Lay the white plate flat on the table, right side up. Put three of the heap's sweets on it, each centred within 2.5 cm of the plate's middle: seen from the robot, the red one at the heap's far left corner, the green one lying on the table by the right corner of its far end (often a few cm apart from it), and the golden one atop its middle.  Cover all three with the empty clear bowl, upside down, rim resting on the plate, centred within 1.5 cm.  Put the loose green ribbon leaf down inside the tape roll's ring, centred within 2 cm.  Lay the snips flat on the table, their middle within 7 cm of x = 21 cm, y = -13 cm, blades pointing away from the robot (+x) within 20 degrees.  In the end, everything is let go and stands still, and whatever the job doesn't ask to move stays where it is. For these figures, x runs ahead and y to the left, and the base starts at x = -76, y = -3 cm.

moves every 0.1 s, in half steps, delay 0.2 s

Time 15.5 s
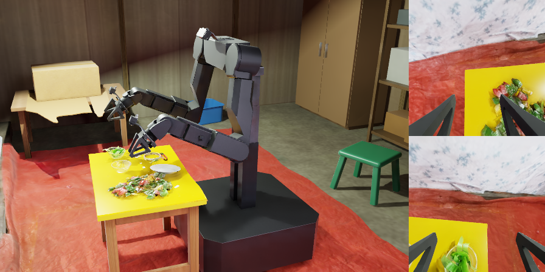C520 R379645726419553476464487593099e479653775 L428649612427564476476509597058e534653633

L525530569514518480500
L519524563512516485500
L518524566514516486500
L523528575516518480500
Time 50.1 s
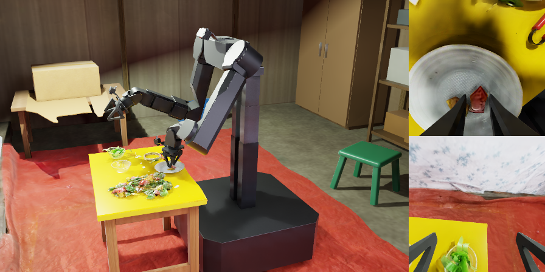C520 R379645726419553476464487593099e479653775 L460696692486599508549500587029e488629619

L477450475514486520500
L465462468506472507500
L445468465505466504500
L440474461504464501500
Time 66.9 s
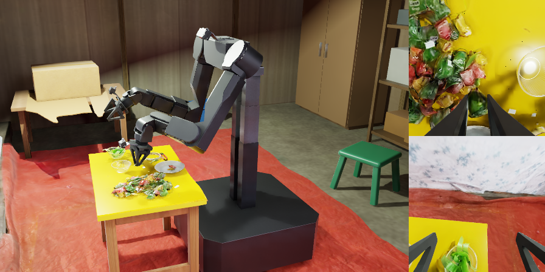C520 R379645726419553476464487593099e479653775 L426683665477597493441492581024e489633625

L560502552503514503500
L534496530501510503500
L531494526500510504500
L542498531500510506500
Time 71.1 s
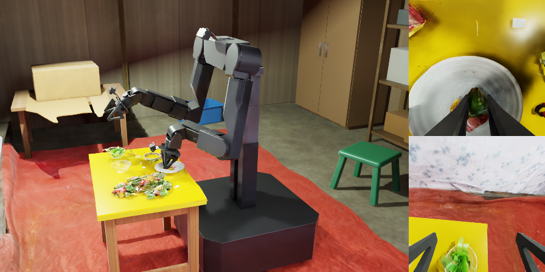C520 R379645726419553476464487593099e479653775 L453697689472596503463486592024e517653638

hold
hold
R514510486510488497460 L498500499500502500514
R529518474521478495460 L498500499500502500510
R535518468525472496460 L496476499502500505506
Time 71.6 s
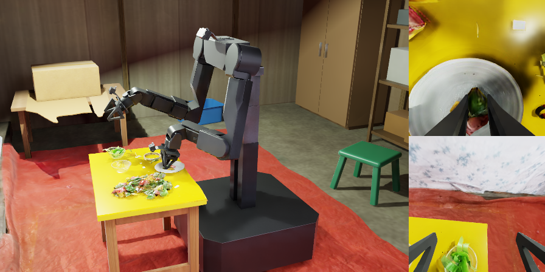C520 R379646726419554475463487592092e479653775 L453698688472596503463486592025e517653639

R536516466525472496466 L498452499504500508500
R540520468526472495482 L494432504513502522500
R541520464526470495495 L492426505522504534500
R539518465525470496500 L508434496526500533500
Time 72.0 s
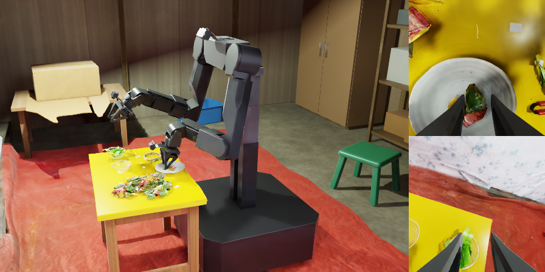C520 R385649719426561471446474580031e476651780 L452693689469595505463484591033e518652638

R537518465525470496500 L512440496524500533500
R537518465525470496500 L504440484528502528500
R533510463524472498500 L498444476531504520500
R532510465525472496500 L493452450530504516500
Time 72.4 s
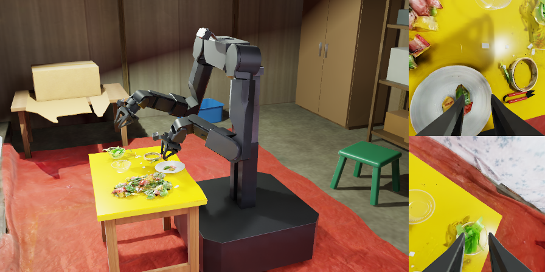C520 R394656713437571469430463561029e473649784 L451682690450584520471461587033e529653634

R536512462523470496500 L494458447533508508500
R532512465522470498500 L492466431530508507500
R532518467525470496500 L489468432531510507500
R532520467526472495500 L491480428530508505500e537484465
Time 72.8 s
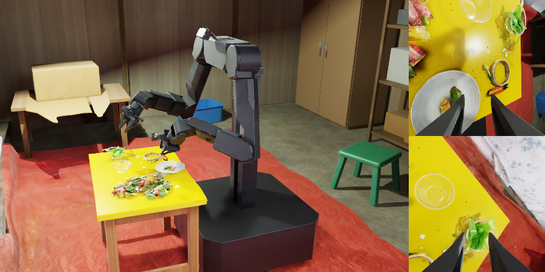C520 R402659706446579471418457538029e468647784 L449674684446572545480438576033e540651627

R530522466526472495500 L491494426528506500500e530486471
R532524465526472495500 L491500428529506498500
R533524463526472495500 L489498427528508500500
R535522458524472494500e451480471 L486496424528508500500
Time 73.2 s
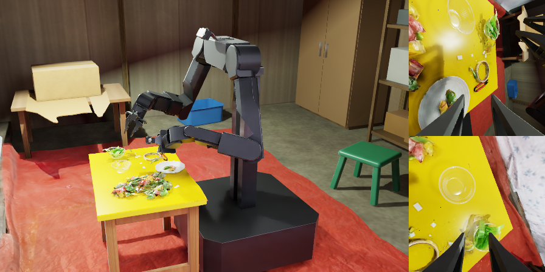C520 R409662701454585476411455512029e461644781 L447667674449554567489419557033e545648620

R536522454524472492500e448478468 L484494423528508500500
R526526465527470495500 L485494426530508500500
R519530471526472495500 L484496428530506499500
R511544470517482496500 L485498432525506496500
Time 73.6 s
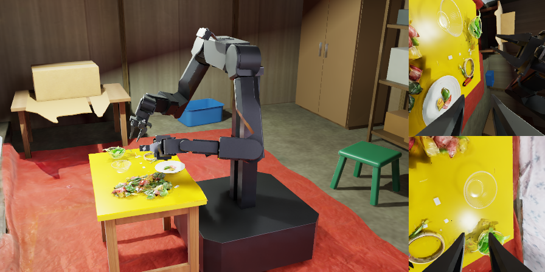C520 R416666694462591484410460485029e453640776 L445663663456534583495407535033e545645616

R496548475509490499500 L487500444520504499500
R497550486506498496500e481490489 L489498455515504499500
R500534489e479486492 L494502470511502500500e486484474
R491522495 L494500476508502501500e486480469
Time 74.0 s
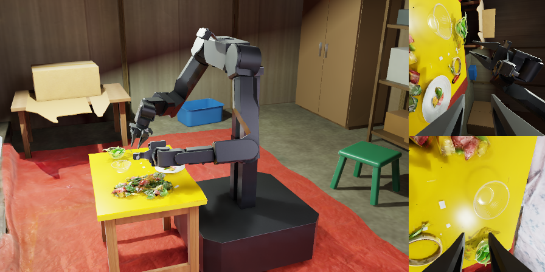C520 R418674690466593488411464472029e448638772 L443660653461517591497401517033e540644613

R484522503 L503506480503506497500
R485526505 L499504480507504498500
R488522504 L499502487506504500500
R489520502e485490501 L497502486504502500500e489488483
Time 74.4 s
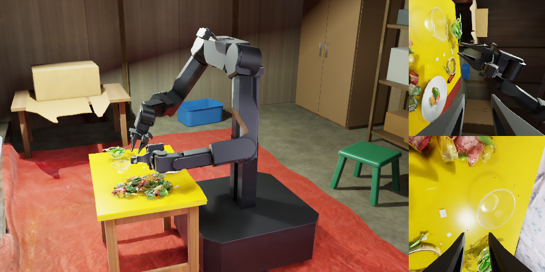C520 R418678688467594488411465471029e446636770 L442659648462509592498400509033e538641610

R489518500e485488501 L498498489506502500500e491486479
R485516505 L502502488503506499500
R488514504 L503504486
R492512504 L501504492
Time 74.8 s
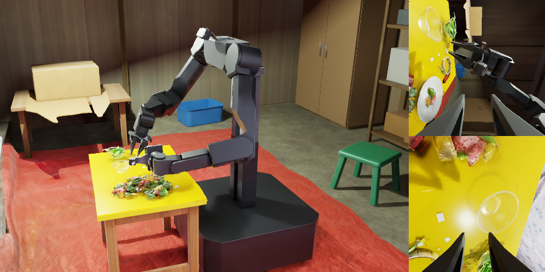C520 R417682687467594488411465471029e444635770 L441658646464503593499400503033e535640608

R493506502 L503504497
R495504502 L503502499
R496502500
R496502500
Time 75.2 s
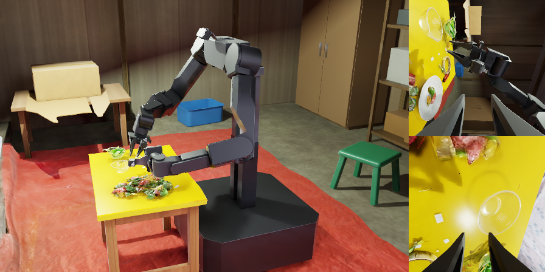C520 R417683688467594489411465471029e444635770 L441658645464503593498400502033e535640608

R495502502
R496502500
R496502500
hold
hold
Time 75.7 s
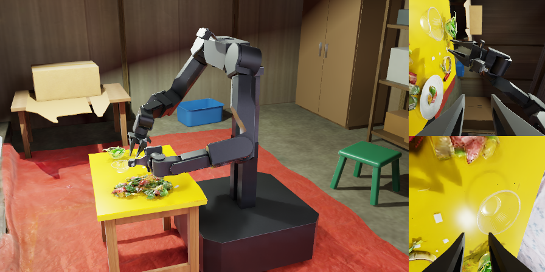C520 R416683688467594489411465471029e444635770 L441659645465504593498400503033e535639607

hold
R494514498
R489528496
R489536496
R489534494
R497520490
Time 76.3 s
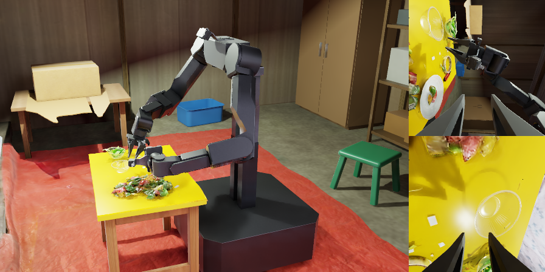C520 R414686688466593489411464471029e443634770 L441659645465504593498400503033e535639607

R504506491
R504502491
R504502491
R504502491
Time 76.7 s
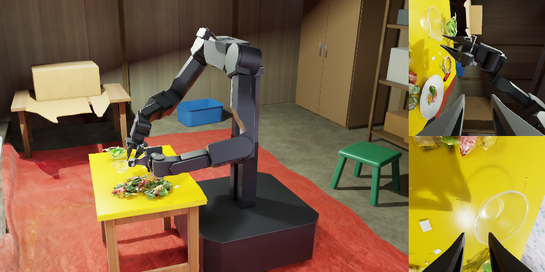C520 R412689688466594490411465471029e443634769 L441659645465504593498400503033e535639607

R504502489
R504504491
R500512496
R496516499
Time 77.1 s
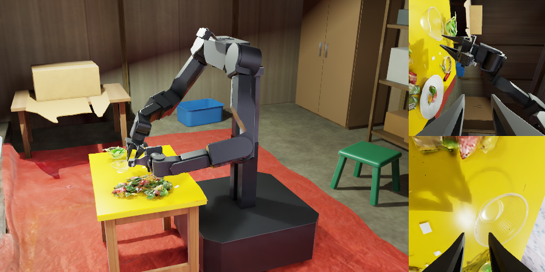C520 R413690687466594490411465471029e443634768 L441659645465504593498400503033e535639607

R496518500
R497512497
R497512497
R497514497
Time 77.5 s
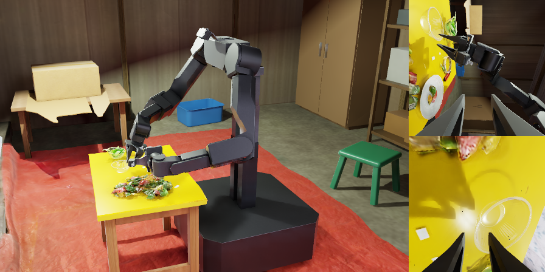C520 R412692687466594490411465471029e443635768 L441659645465504593498400503033e535639607

R496516499
R496514499
R498508499
R501504498
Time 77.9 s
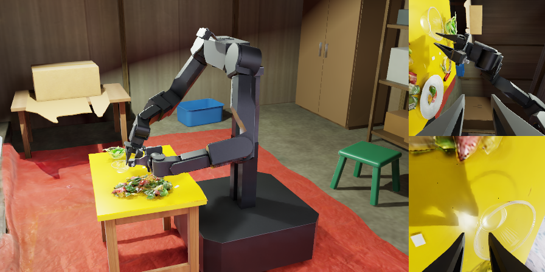C520 R411694687466594489411465471029e443635767 L441659645465504593498400503033e535639607

hold
hold
hold
R501502498499498502495 L500502500502500501540
R501502498500498500495 L500502500502500501540
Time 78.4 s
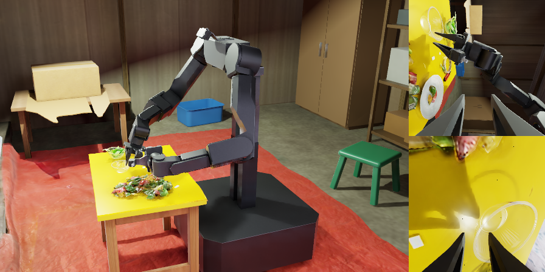C520 R411695687466594490411465471029e443635766 L441659645465504593498400503033e535639607

R502502501500500500492 L500504500501500498540
R500502500498500499492 L500502500500500500534
R500502500498500499492 L500502500500500500523
R501502503500500500493 L500504500500500500510
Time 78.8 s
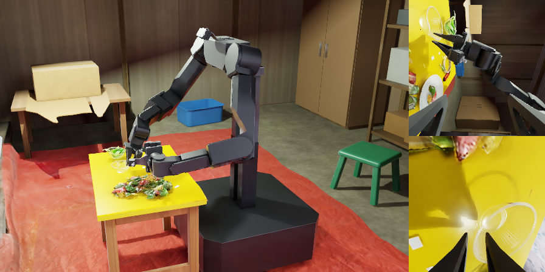C520 R411695686466593489412464470019e443635766 L441658645465503594498400503084e535639607

R499502502500500500494
R500502500500500500495
R499502502500500500495
R502502501500500500495
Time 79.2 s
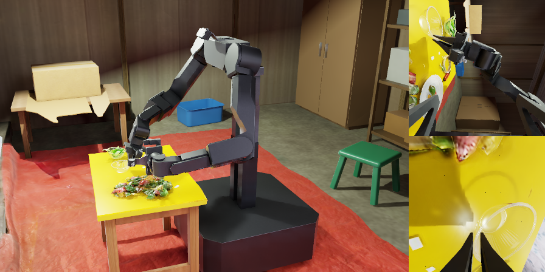C520 R411695686466593489412464470007e443635766 L441658645465503594498400503099e535639607

hold
hold
R499504502
R504478501500500500506
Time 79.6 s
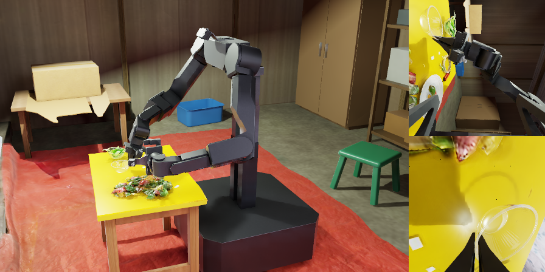C520 R411695686466593489412464470003e443635766 L441658645465503594498400503099e535639607

R506452502
R508446495484498498500
R510456497470500493500
R514470509467502490500
R524482511466500489500
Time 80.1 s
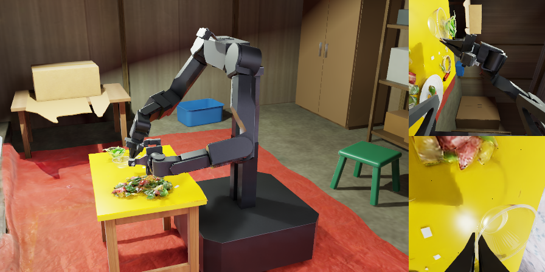C520 R413687685468593483411465472003e443634769 L441658645465503594498400503099e535639607

R533488510466498487500
R531482509466500487500
R525478507466502489500
R527480508466500489500
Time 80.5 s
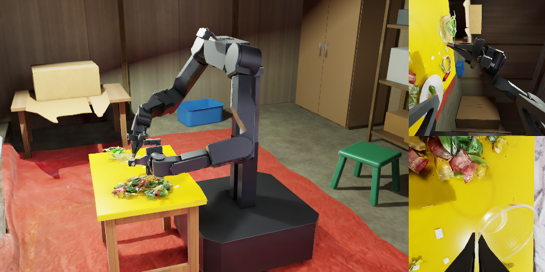C520 R417682685476588460408467480003e447635779 L441658645465503594498400503099e535639607

R529482509466500487500
R528484511468500488500
R526484510468500488500
R528484511466500487500
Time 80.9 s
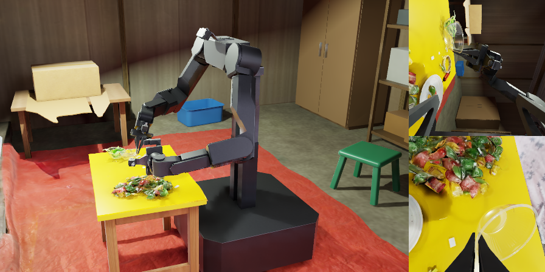C520 R422678685484577438405471488003e453636788 L441658645465503594498400503099e535639607

R526484510466502487500 L493502519e494502500
R527484512468502488500 L486504537e489506507
R527484508468500488500 L484502554
R523482507468500488500 L482498559
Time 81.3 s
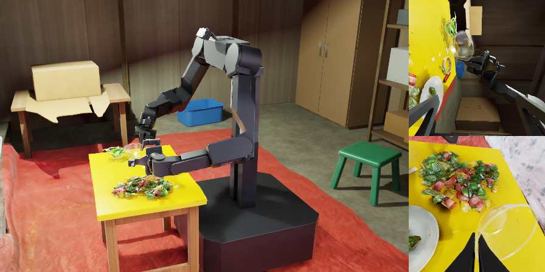C520 R427673685491559420403477495003e458637795 L440659646464504593498400503099e534640607

R519484505468500488500 L481492568
R518486504469500486500 L482490566
R516490504470502484500 L481490563
R509496504473502488500 L482490559
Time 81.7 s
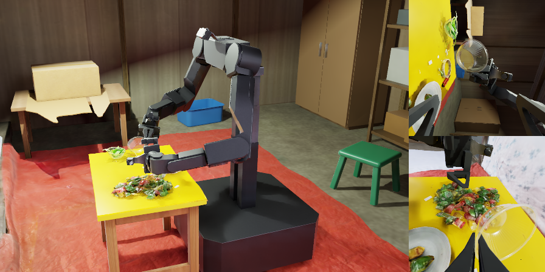C520 R433667684496536407401484498003e464638798 L437661655463504593496400503099e531641610

R507504503485502490500 L490490545
R505502498486502491500 L492490538
R507494494482500491500 L492492533
R507498492484500492500 L493490536
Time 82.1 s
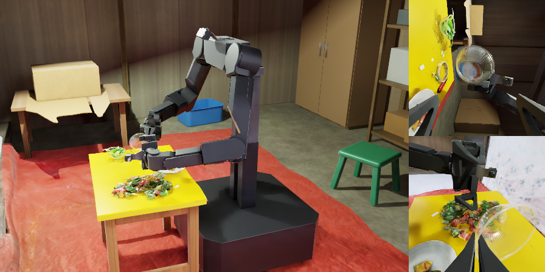C520 R434664684498520402400491500003e467639799 L434661663464504593497400503099e528644614

R506502496488502493500 L494490534
R505506498492502493500 L495490524
R506502496490500492500 L497490518
R504498495486500493500 L500490513
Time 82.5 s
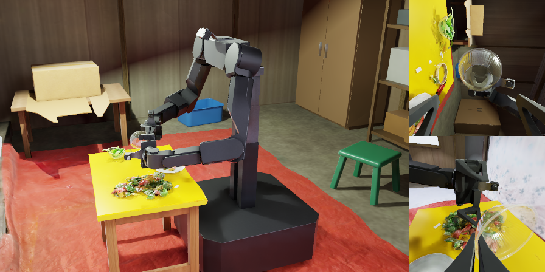C520 R435661683499509400400495501003e468640798 L433661667464504593496400503099e527644615

R503496493484502492500 L500492513
R503500493486502493500 L500492513
R504506495494502493500 L500492513
R503510499 L500494511
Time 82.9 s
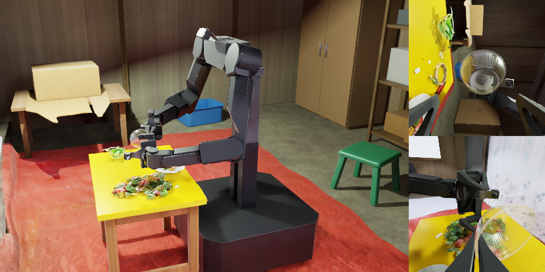C520 R436659682499499400400498501003e468641797 L432661667464504593497400503099e527644616

R502508501 L500496506
R502506501
R502508501
R502506501
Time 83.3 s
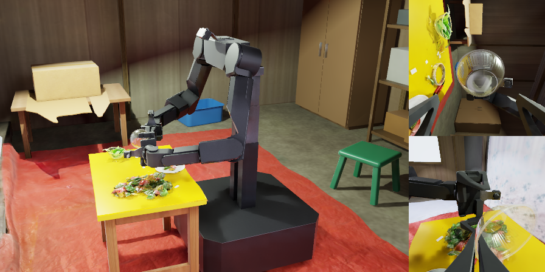C520 R436659681499497400400500501003e469642796 L432660669465504594498400503099e526645616

R502506501
R500506500
R500504500
R500504500
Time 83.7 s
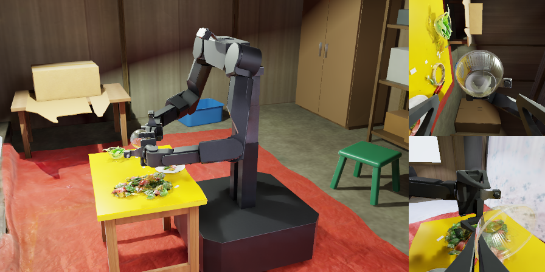C520 R436659681499497400400501501003e469642796 L432659669465504594498400503099e526645616

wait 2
L492502516
L483504534
L481500546
L483504539
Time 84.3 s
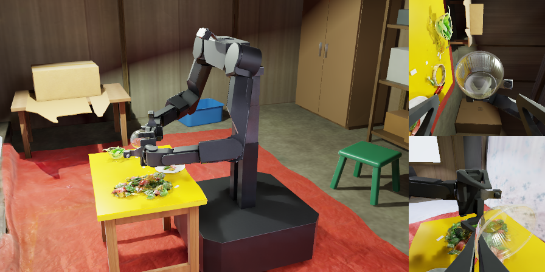C520 R436659681498497400400501502003e470642796 L431660671465504593498400504099e526645617

L490508520
L496508505
L496510499
L499510497
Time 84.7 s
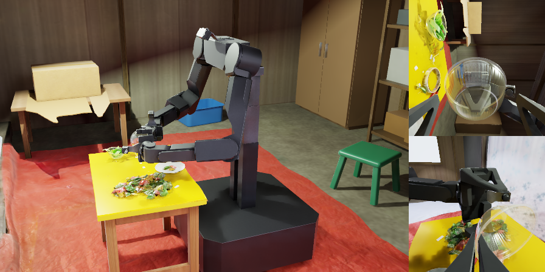C520 R436659681498497400400501502003e470642796 L429659678465503594499400503099e522646620

L499510497
L495510507
L493510512
L492508516
L495510507
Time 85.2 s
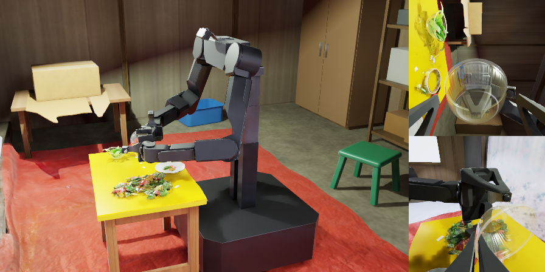C520 R436659681498497400400501502003e470642796 L428659679465503594499400503099e522646621

L496512505
L493512506
L494512511
L494512511
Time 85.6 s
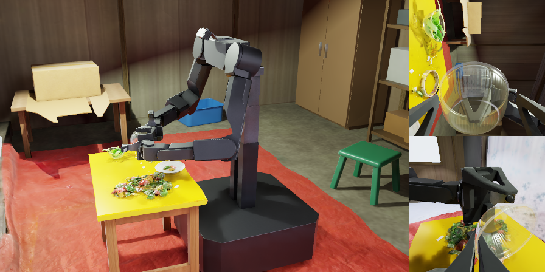C520 R436659681498497400400501502003e470642796 L427658682465503594500400503099e520647622

L496512505
L497512501
L498512495
L498512495
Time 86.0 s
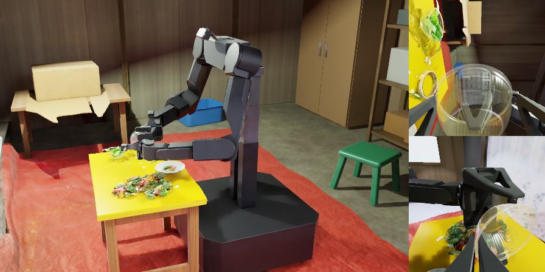C520 R436659682498497400400501502003e470642796 L427658684466503594499400503099e520647623

L498512495
L499510497
L499508497
L501504498
